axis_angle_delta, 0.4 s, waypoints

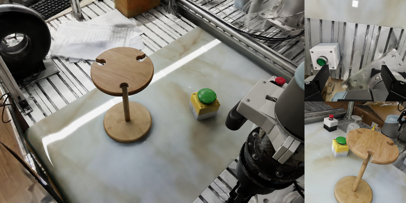R 156 146 169, 0 0 -100, 12 -99 0, 87. Camera 154 404 718, 44 -41 -80, -66 -75 2

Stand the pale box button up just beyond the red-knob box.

position: -4.6 9.0 -3.9; rotation: -0.01 0.00 1.00 1.5; gripper: 8.7
